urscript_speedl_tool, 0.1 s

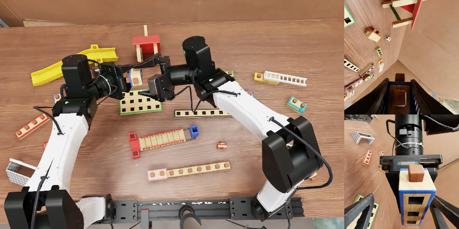R -95 620 328, -98 22 0, -16 -73 66, 73. L -124 642 369, 62 44 65, -15 -75 65, 31. Camera 872, -1 94 34, 100 1 0

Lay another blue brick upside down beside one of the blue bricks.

speedl(in_tool([0.008, 0.009, -0.001, 0.02, 0.03, 0.01]), a=5) # right
rq_move(45) # right
speedl(in_tool([0.000, 0.000, 0.000, 0.00, 0.00, 0.00]), a=5) # left
rq_move(255) # left
